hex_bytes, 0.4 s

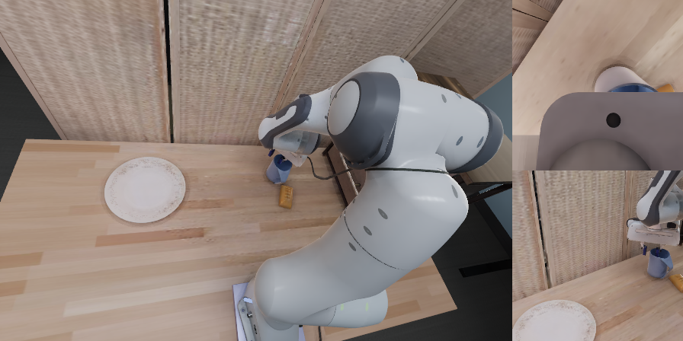R 273 706 540, 0 100 0, 77 0 -64, 37. Camera 804, 22 82 54, 97 -26 0

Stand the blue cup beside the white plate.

7F77FF8428057FB809855
